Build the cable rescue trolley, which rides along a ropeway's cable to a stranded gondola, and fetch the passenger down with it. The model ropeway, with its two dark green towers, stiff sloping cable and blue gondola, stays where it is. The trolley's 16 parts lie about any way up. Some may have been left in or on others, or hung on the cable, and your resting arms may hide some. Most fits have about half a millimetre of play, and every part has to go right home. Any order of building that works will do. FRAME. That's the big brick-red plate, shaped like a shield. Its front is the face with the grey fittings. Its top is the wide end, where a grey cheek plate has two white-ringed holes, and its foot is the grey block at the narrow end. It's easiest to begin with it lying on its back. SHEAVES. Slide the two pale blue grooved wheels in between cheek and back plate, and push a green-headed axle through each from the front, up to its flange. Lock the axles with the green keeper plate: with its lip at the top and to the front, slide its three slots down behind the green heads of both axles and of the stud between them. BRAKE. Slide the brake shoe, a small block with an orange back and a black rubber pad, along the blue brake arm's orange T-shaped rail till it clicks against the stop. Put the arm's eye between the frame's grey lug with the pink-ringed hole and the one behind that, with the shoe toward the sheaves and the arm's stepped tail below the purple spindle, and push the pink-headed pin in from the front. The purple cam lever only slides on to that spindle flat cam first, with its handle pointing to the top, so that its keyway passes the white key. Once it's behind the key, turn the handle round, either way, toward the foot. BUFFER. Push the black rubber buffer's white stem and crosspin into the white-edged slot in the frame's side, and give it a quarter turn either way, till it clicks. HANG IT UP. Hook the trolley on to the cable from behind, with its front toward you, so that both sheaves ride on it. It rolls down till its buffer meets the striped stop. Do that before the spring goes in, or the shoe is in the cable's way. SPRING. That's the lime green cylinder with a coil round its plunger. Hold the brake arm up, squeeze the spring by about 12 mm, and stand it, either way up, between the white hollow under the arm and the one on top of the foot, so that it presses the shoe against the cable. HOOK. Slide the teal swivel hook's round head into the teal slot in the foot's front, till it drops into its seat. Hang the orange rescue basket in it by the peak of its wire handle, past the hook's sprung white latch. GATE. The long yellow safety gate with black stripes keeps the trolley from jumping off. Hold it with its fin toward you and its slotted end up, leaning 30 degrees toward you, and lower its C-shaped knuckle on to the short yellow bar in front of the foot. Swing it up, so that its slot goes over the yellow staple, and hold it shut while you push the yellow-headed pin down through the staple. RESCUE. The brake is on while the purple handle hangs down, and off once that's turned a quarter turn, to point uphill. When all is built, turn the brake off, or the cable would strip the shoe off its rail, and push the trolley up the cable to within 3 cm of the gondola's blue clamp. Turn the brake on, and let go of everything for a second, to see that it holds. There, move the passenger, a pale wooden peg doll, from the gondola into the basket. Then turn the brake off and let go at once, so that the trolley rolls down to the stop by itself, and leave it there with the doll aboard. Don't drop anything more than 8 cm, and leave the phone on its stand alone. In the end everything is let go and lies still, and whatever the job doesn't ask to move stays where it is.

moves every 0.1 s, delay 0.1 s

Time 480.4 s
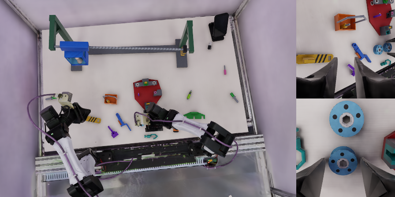C579 R503845281451587495491500600062 L424804293542561567587452490027

R499498501
R499498501
R499498501
R499498501
R499498500
R499498500
R499498500
R499498500
R499498500
R499498500
R499498500
R499498500
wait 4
R500500500500500500460
R500500500500500500460
R500499500500500500460
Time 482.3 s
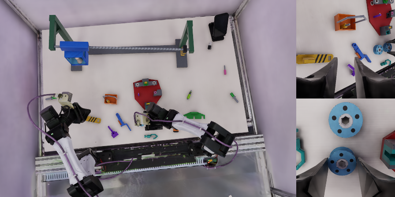C579 R503845282450587496491500600045 L424804293542561567587452490027

R500500500500500500460
R500500500500500500460
R500500500500500500460
hold
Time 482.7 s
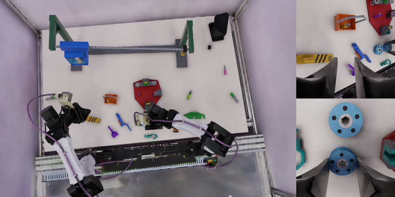C579 R503845282450587496491500600045 L424804293542561567587452490027

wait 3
R502479503
R503457505
R507457520500501499490
R513469531
R522493533497501494490
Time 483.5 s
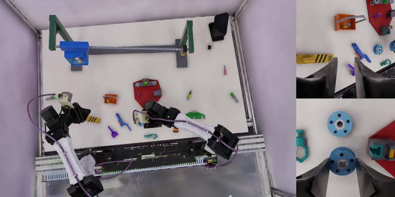C579 R501832286447585499491496599045 L424804293542561567587452490027

R527511532495500491490
R523515531495498491490
R520514535495498492490
R516511527496498495490
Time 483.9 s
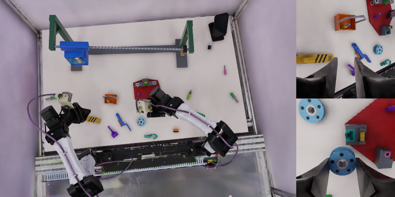C579 R507830298452587500493496600045 L424804293542561567587452490027

R515510528496498495490
R516511528496497496490
R516511535496497495490
R515512527496498496490
